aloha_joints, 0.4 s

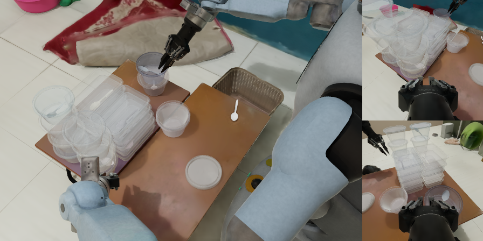R joints -21 57 -6 62 10 -17 -62, 588 -123 160, 22 71 -67, 93 -35 -7, 18. L joints 31 -24 21 -85 -38 16 37, 484 289 137, 36 -53 -77, -82 -57 0, 19. Camera 16 616 1143, 32 -49 -81, -83 -56 0
[0.547, -0.416, 0.365, -1.481, -0.665, 0.281, 0.654, 0.18, -0.373, 1.003, -0.106, 1.088, 0.177, -0.292, -1.090, 0.17]

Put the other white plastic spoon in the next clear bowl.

[0.547, -0.416, 0.365, -1.481, -0.665, 0.281, 0.654, 0.18, -0.377, 0.975, -0.117, 1.136, 0.166, -0.307, -1.109, 0.25]
